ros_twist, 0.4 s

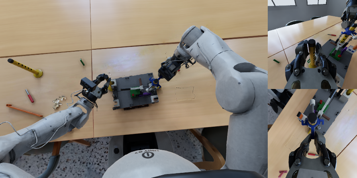R 444 -137 189, -38 49 -78, 79 62 0, 10. L 458 156 205, 77 -63 -6, -64 -77 0, 23. Camera 238 32 909, 20 -2 -98, -9 -100 0

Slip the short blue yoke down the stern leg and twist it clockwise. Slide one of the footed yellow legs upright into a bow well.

right_twist: {linear: {x: -0.001, y: 0.002, z: -0.011}, angular: {x: 0.00, y: 0.00, z: 0.03}}
right_gripper: {position: 0.000}
left_twist: {linear: {x: 0.003, y: -0.002, z: 0.000}, angular: {x: 0.01, y: -0.01, z: 0.02}}
left_gripper: {position: 0.000}
